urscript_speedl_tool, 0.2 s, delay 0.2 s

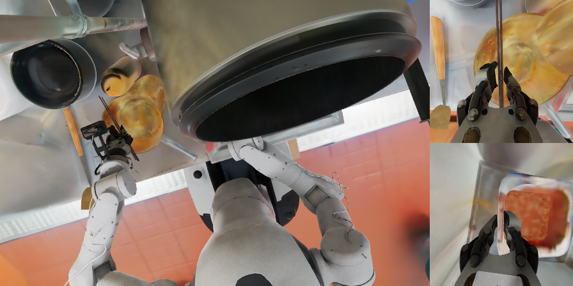R 65 1129 -234, -20 79 58, 86 -14 49, 13. L -302 972 -334, -16 91 38, 92 0 39, 12. Camera 1059, 1 93 -37, 100 -1 0

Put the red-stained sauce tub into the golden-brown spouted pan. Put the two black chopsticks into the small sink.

speedl(in_tool([0.070, 0.034, -0.107, 0.00, -0.02, 0.00]), a=5) # right
rq_move(255) # right
speedl(in_tool([0.018, 0.001, -0.041, -0.01, 0.01, 0.01]), a=5) # left
rq_move(255) # left
